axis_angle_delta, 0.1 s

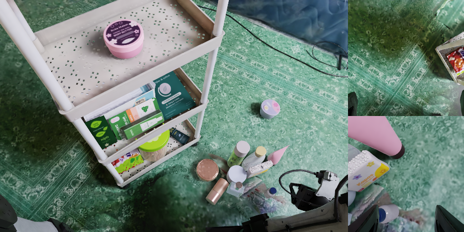R 147 -447 118, 68 5 -73, -26 -92 -30, 53. L 269 395 489, 46 -1 -89, 2 -100 2, 98. Camera -35 -34 945, 49 -2 -87, -4 -100 0

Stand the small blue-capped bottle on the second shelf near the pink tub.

right position: -1.4 2.6 -1.0; rotation: -0.61 -0.59 0.53 17.1; gripper: 5.2
left position: 0.0 0.0 0.0; gripper: 9.8
